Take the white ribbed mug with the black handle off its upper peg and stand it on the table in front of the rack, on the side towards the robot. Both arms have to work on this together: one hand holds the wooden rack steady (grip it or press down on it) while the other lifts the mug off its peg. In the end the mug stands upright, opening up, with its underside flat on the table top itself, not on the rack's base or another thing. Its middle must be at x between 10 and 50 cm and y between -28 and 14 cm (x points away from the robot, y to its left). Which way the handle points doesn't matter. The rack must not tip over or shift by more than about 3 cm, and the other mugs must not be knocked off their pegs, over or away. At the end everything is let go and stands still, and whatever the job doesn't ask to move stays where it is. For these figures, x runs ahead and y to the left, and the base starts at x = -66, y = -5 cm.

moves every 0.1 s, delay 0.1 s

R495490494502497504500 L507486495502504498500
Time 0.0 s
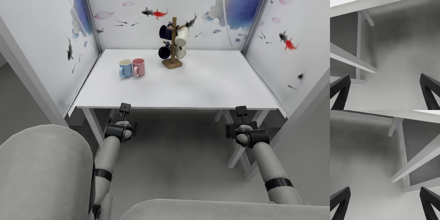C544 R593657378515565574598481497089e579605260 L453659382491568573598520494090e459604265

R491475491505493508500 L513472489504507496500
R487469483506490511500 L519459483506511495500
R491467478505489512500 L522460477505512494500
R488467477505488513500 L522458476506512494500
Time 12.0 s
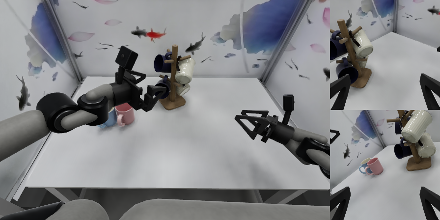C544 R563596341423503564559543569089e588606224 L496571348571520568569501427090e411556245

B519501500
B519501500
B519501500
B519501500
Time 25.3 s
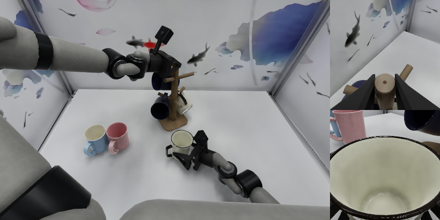C544 R517640339418523553555502584077e591604234 L515575383575533558561500421025e434522290

R498503499
R499502499
R499502498
R499502498
R499502498
R499503498
R499502499
R499502499
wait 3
R500501500501500500514 L500501500499500500522
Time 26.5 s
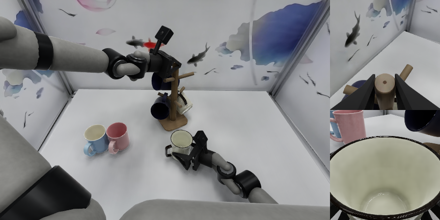C544 R516640339418522553555502584077e590604234 L515575383575533558561500421025e434522290

R500501500501500500514 L500501500500500500522
R500501500500500500513 L500501500500500500519
R501502500
hold
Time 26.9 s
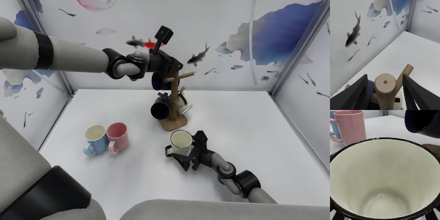C544 R516639339418521553555501584088e590604234 L515575383574533558561500421045e434522290

hold
hold
R512498493 L492496492500500500524
R524495486 L483492485500500500524
R533490481 L476479482500500499524
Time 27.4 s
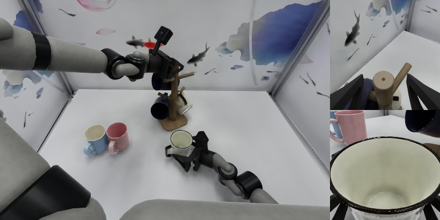C544 R518639337418521553555502584088e592603232 L514574381574534558561500421061e433522288

R534484478 L475469483501499499512
R532475477 L478461484501500499517
R530471477 L480461485501500499512
R516484484 L488475491501500499507
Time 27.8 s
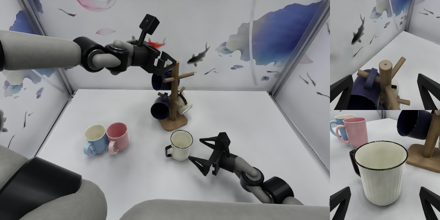C544 R531631331419521554555501583088e602596224 L505565376574534558562500422083e424520278

R503500491e510491498 L497491496
R499506496e504497501 L501502498
R500503499 L501504497
R501503500 L501504497
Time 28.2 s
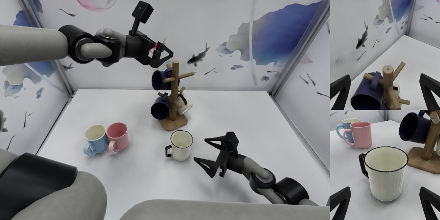C544 R534626327418521553554501584088e608591222 L502557374574532560563501422089e421520273

R501503500 L501504498
R501502500 L501503499
L500502499
L500502500
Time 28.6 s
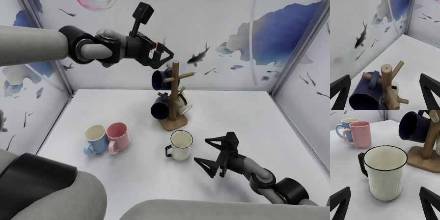C544 R534626327418522553554501584088e608591222 L502558374574532559562500422089e421520273

L500502499
hold
hold
hold
hold
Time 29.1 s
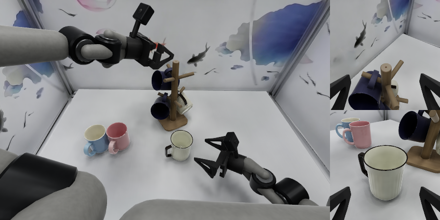C544 R534626327418522553554501584088e608591222 L502558374574533559562500422089e421520273

hold
hold
hold
hold
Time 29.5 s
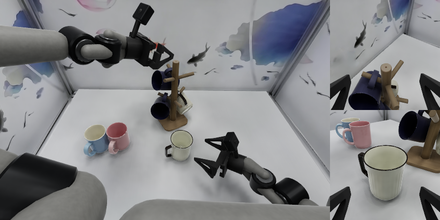C544 R534626327418522553554501584088e608591222 L502558374574533559562500422089e421520273

hold
hold
hold
hold
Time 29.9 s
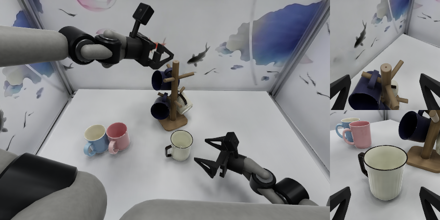C544 R534626327418522553554501584088e608591222 L502558373574533559562500422089e421520273

hold
hold
hold
hold
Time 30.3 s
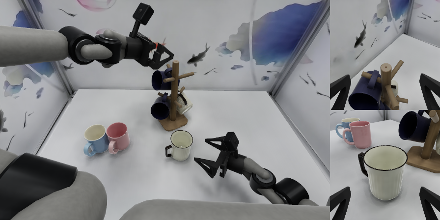C544 R534626327418522553554501584088e608591222 L502558373574533559562500422089e421520273

done
